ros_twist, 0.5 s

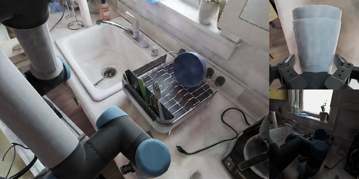R 131 -511 36, 9 17 -98, 86 -50 0, 85. Camera 5 -588 683, 47 39 -79, 64 -77 0

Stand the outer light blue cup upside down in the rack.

twist: {linear: {x: -0.011, y: -0.024, z: -0.009}, angular: {x: 1.08, y: -0.64, z: 0.00}}
gripper: {position: 0.085}
